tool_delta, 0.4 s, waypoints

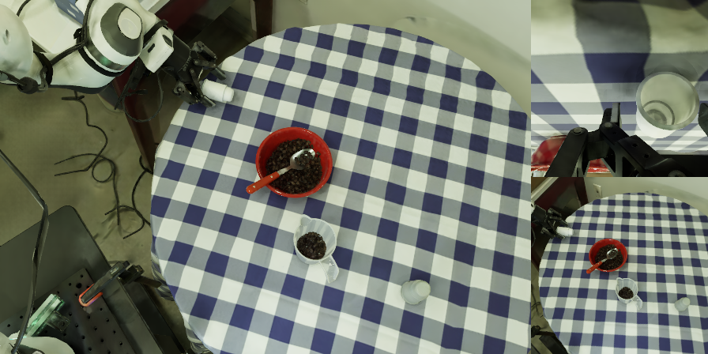R -112 906 562, 64 74 -20, 29 0 96, 74. Camera 928, 0 93 36, 100 0 0

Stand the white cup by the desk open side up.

R502498498500501499501
